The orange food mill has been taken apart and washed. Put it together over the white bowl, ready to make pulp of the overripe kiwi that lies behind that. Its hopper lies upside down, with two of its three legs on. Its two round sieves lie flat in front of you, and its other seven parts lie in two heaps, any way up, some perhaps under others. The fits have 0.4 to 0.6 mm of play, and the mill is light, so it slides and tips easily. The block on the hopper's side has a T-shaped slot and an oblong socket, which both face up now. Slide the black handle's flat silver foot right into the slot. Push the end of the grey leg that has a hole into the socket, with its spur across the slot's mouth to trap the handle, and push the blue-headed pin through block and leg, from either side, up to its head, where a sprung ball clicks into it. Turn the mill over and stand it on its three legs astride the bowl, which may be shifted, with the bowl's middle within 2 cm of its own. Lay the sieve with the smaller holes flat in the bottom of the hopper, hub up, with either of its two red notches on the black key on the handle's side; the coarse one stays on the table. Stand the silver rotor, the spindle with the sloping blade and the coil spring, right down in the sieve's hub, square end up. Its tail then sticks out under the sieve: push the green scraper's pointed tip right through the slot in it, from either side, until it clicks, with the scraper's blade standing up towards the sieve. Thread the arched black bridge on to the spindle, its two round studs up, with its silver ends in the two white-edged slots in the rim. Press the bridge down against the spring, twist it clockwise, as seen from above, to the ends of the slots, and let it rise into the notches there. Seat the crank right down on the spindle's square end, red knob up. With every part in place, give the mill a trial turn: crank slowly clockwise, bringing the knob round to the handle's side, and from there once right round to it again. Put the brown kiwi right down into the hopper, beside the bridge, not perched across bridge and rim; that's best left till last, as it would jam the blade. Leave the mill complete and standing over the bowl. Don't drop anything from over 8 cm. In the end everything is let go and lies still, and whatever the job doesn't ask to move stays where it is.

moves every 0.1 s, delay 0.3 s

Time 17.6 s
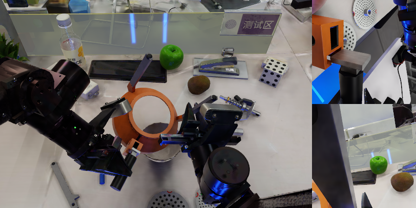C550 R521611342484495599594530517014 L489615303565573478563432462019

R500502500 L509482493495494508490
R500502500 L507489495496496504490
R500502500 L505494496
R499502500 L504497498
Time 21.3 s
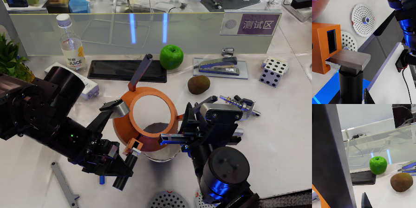C550 R522611342485495599594530516014 L490617304569570484557433453019

L495505501500499503490
L495505500500499503490
L496505501500499503490
L496504501500499503490
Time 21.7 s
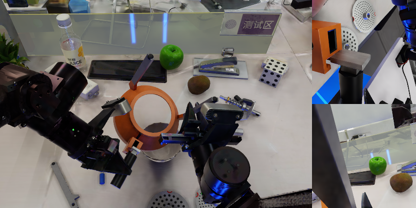C550 R522611342485495599594530516014 L489617305568571480557432453019

L497503501
L497503500
L498502500
L498501500
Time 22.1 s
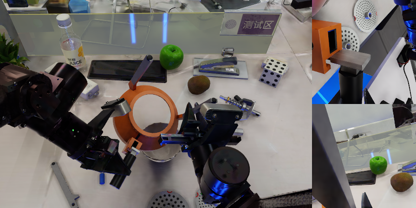C550 R521611342484495599594530517014 L489617305567572480558433453019

hold
hold
hold
hold
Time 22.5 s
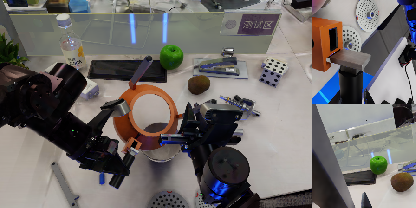C550 R521611342484495599594530517014 L488618305566572480559434453019

L502497498
L504494496
L505490495498498503490
L506485493496495506490
L507482492495494508490
L509481492495493507490
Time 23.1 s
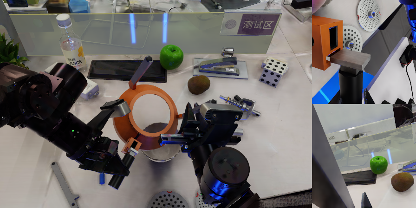C550 R521611342484495599594531517014 L488618305564574481561435454019

R500502500 L507486494496496503490
L505492496497498500490
L505495498
L506496499500501497490
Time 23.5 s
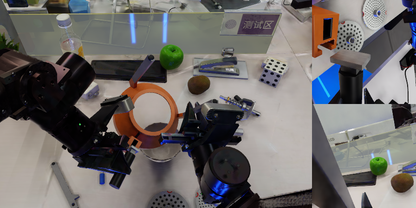C550 R522610342484494599593532516014 L489613303556581482572441463019

L506495499500501497490
L506495499500501496490
L505496499500501497490
L504497499
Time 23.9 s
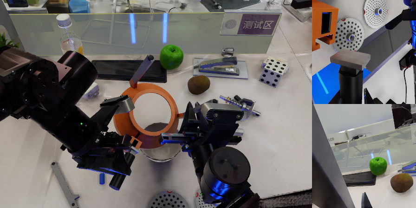C550 R522611342485495599594531516014 L489613302555581482574442465019

L502498499
L502498500
hold
hold
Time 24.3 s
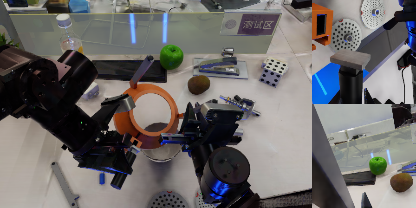C550 R522611342485495599594531516014 L489612302557580481572441465019

hold
hold
L497505503502501500490
L494510506504502500490
